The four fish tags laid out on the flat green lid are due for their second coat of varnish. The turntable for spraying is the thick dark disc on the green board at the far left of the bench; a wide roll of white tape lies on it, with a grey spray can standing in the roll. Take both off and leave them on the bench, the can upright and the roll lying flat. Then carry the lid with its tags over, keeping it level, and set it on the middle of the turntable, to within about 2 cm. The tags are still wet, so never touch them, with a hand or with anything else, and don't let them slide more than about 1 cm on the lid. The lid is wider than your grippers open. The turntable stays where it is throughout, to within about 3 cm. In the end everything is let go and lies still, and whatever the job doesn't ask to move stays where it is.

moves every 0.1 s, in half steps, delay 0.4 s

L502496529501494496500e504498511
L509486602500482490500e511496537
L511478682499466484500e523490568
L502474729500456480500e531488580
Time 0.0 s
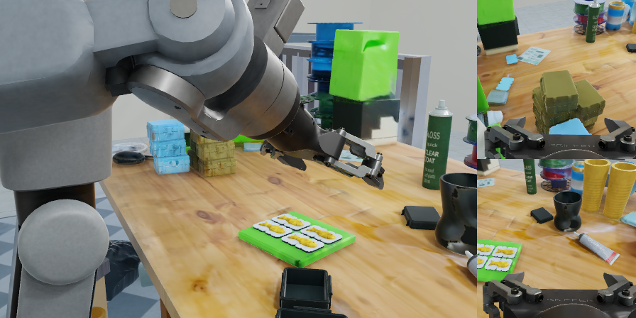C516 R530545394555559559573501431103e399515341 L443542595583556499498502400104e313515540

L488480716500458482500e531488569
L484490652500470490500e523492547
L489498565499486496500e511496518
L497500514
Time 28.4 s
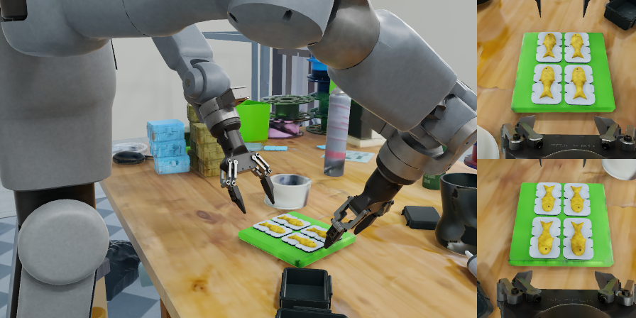C516 R542593452466585540576500565083e507490368 L510593490537582456424500435080e442478585

R498508502 L502508498
R498508502 L503508496
R498508502 L504510499
R497510504500502500500 L505510497
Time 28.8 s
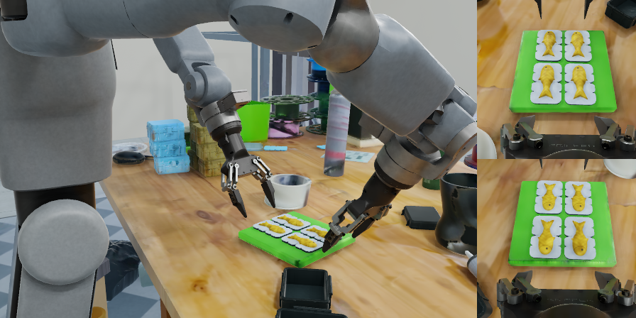C516 R542595452466585540576500565083e508490368 L511594489537582456424500435080e443479584

R497510504 L502510498
R496506501 L502506498
R495506503 L502506498
R497508506 L502506498
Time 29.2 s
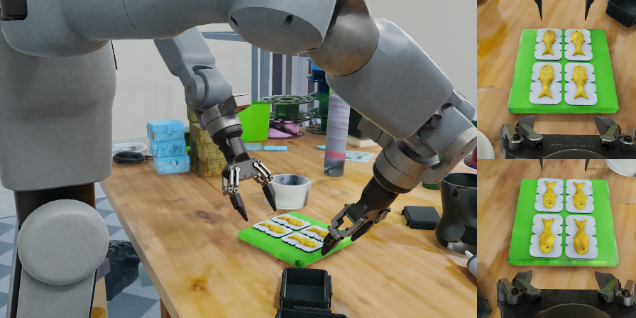C516 R542597452466585540576500565083e508491368 L511596489537582456424500435080e444480584

R495510505 L503508496
R495510505 L505508497
R497508504 L504508499
R495504505 L504504499
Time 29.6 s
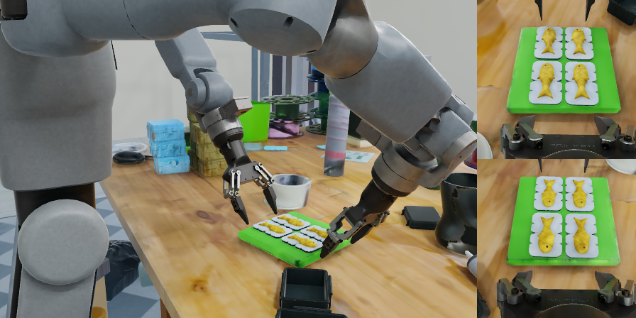C516 R541598452466585540577500564083e508491369 L511597488537582456424500435080e445481583

R497500506 L503500496
R495500507e503492507 L505498495
R495500507 L505498495
R496496509 L505498495
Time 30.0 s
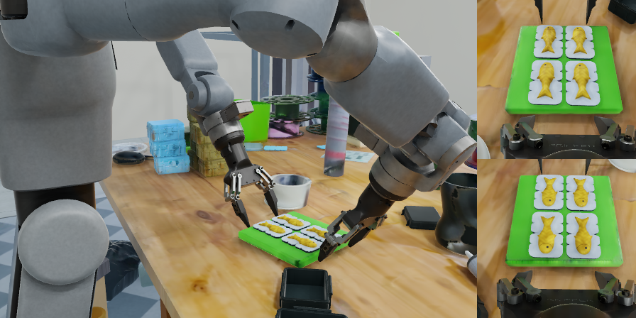C516 R540600453466585540576500564083e508492369 L512599488537582456424500435080e446482582

R496496509 L505500495
R496496511 L505498495
R496496509 L505498495
R496496511 L508498491
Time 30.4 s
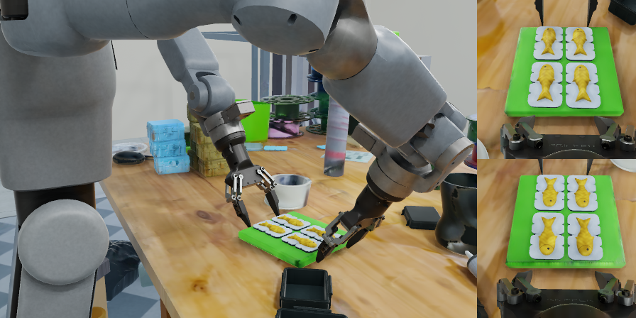C516 R540600453466585540576500564083e509491370 L513599487537582456424501435080e447482582

R493496515 L508496489
R500500500500500500500 L500500500
L500500500500500500500
hold
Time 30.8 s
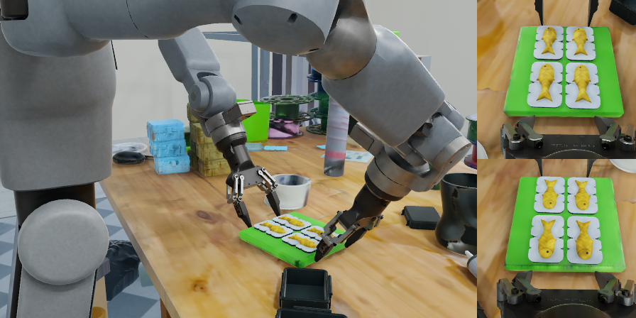C516 R539600454466585540577500564083e509491370 L513600486537582457424500435080e448483581

hold
hold
hold
hold
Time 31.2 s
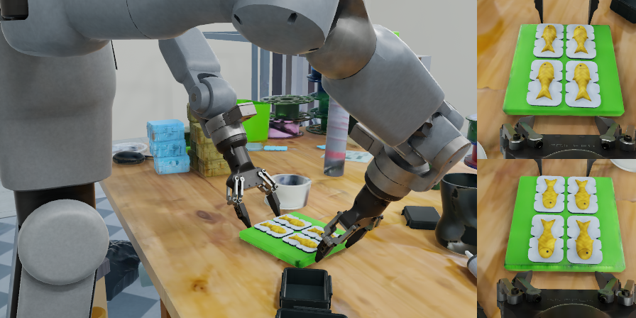C516 R539601454466585540577500564083e509491370 L513600486537582457424500435081e448483581

R499498504 L502494498
R497494506 L505490497
R496492507 L507488493
R492492509 L508490489
R490494508 L508490489
R492494511 L508490489
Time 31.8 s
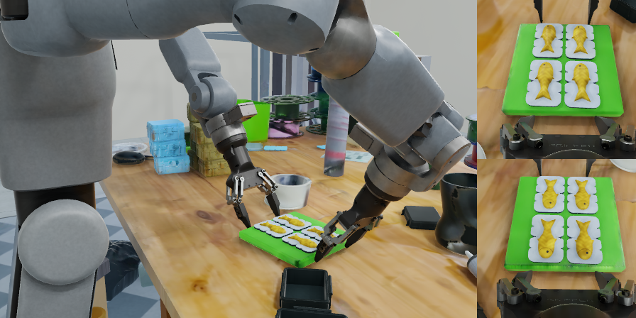C516 R539600454466585540577501564083e509491370 L513600486536583457424500435081e448483581

R492496511 L510488492
R492496511 L510488492
R492496511 L510488492
R492496511 L510490492
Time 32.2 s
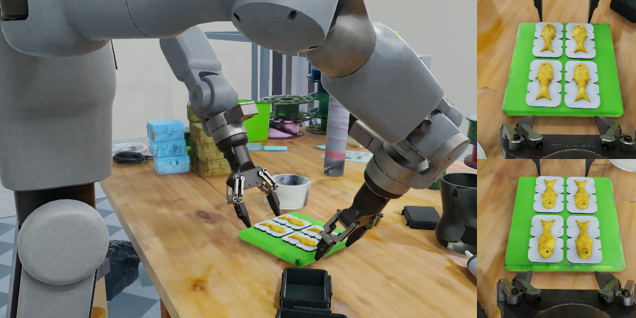C516 R539600454467586539577501564083e508490370 L513600486536583458424500435081e449482580

R492496511 L510490492
R492496511 L510490492
R492496511 L508488489
R495498507 L505492495
R497502504 L502494498
R500504500 L500496500
R502500498
R503496496 L498498500
R505494495
R507492493 L496498499
R509494496 L496498499
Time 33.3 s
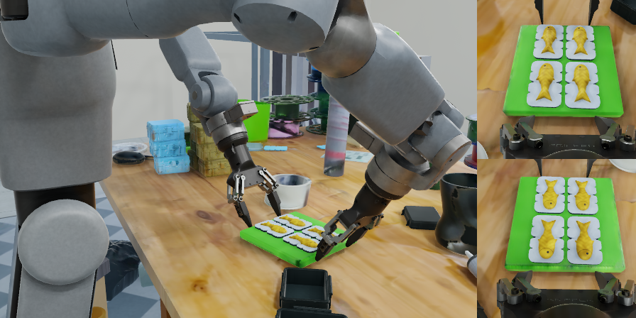C516 R539600454466585540577500564083e508490370 L514599486537583458424500435081e448482581

R507496497500502498460
R504496499500502498460
R504498499500500500460
R504498501500500500460
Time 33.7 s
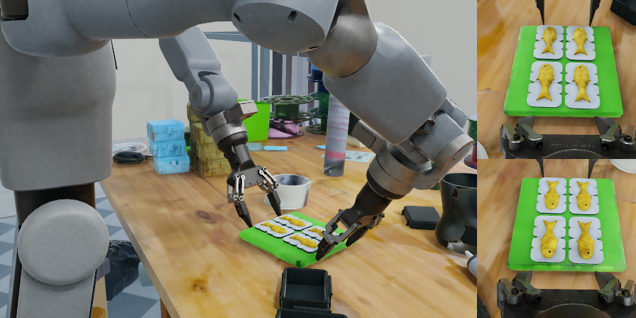C516 R540599453466585540576501564083e508490370 L513599486537583457424500435081e448482581

R504500501500502498468
R500500498500500500481
R498500498500500500494
hold
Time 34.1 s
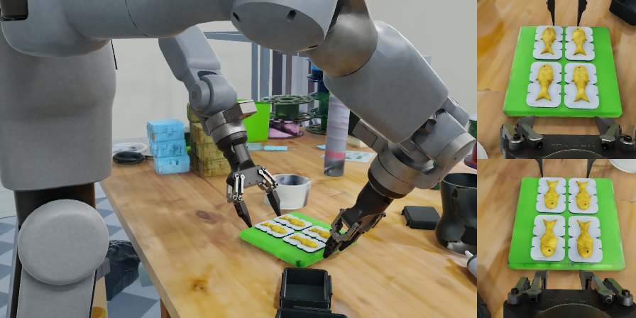C516 R540599453466585540577501564029e508490369 L513599486537583457424500435081e448482581

hold
hold
hold
R497500504 L500500500
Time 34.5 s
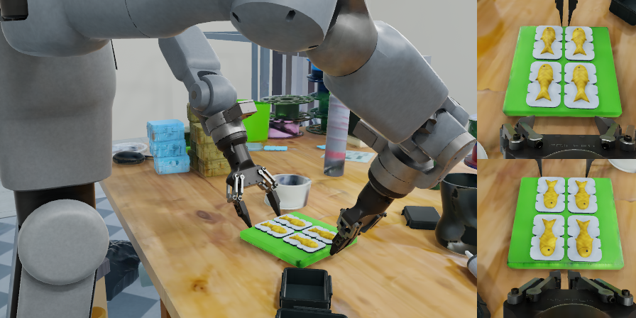C516 R540599453467585540577500564010e508490369 L513599486537583457424500435081e448482581

R495500507 L502500498
R495500507 L503500496
R495500507 L505498495
R494498509 L507494493
R492496511 L510492492
R489494514 L513490488
R489494512 L512490490
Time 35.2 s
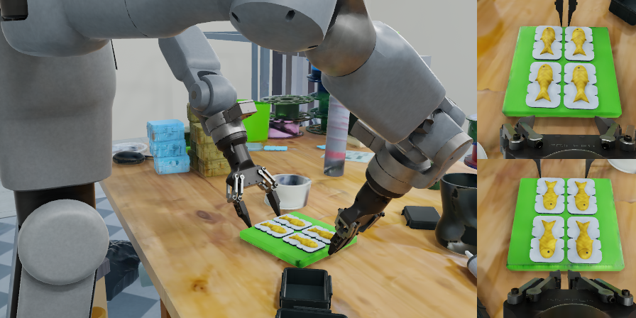C516 R540599453467585540577500563010e508490369 L513599486537583457424500435081e448482581

R489494512 L512490490
R489496512 L512490490
R489496512 L512490490
R489496512 L512490490
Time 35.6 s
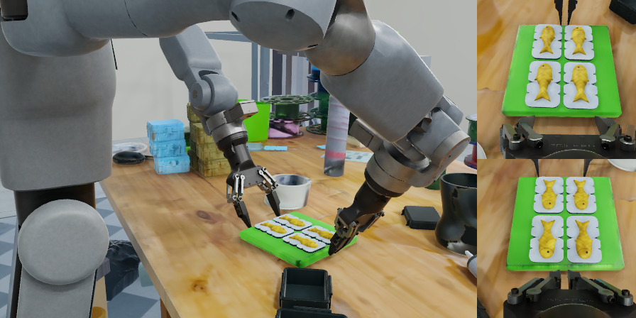C516 R540599453468586539578501563010e508490369 L513599486536583458424500435081e449482580

R489496512 L512490490
R489496512 L512490490
R489496512 L512490490
R489496512 L512490490
R489490512 L512484490
R489484512 L512478490
R489474512 L512466490
R487466512 L510460490
R489462514 L510456490
R487460514 L510454490
R487464512 L510456490
R489468512 L510460490
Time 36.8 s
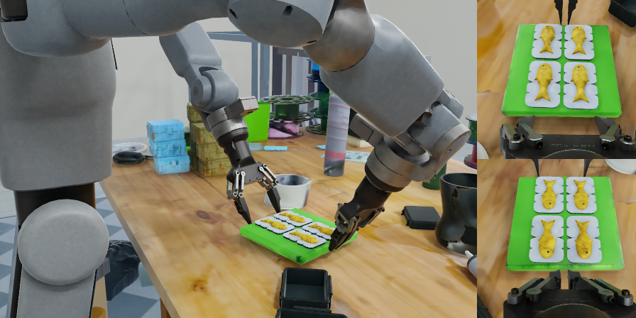C516 R540595453468586539578500563010e507489368 L513596486536584458424500435081e448480581

R487480514 L510474490e501480494
R487488514 L510484490e504486493
R486494511 L510490490
R487494512 L510488490
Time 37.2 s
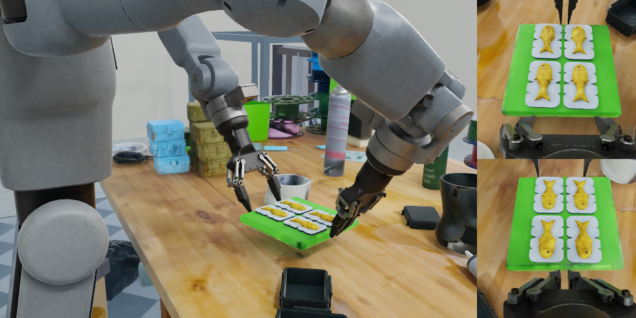C516 R540590453468586539578500563010e506487366 L513590486536584458424500435081e446476581

R487494512 L510488490
R487494512 L510488490
R487494512 L510490490
R487494514 L510490490
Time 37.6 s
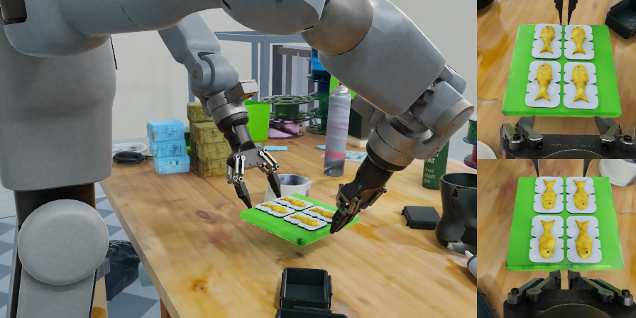C516 R540589453468586539578500563010e506486366 L513589486536584458424500435081e446474581

R487486516 L509480494
R488478520 L511472498
R488468528 L511464506
R490466533 L510460510
R490468541 L511462516e481466504
R489472545 L512466523e479466502
R487478546 L511474525
R487482544 L510480520
